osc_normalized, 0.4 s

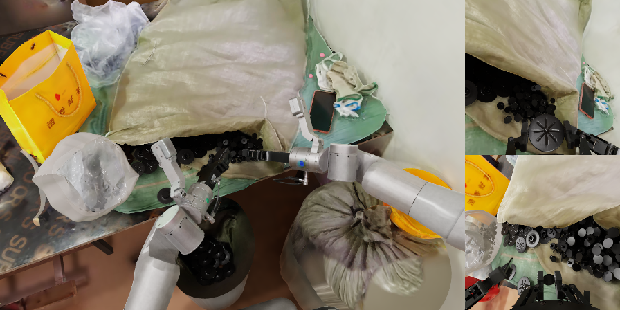R 531 -156 108, 60 64 -48, 22 -71 -67, 15. L 524 -69 132, 76 -50 -42, -13 -75 65, 50. Camera 116 19 876, 48 -15 -87, -29 -96 0

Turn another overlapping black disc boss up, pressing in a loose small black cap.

[-0.003, 0.019, 0.068, 0.420, 0.137, 0.023, 1.00, 0.027, -0.078, 0.025, -0.422, 0.047, -0.099, 0.80]
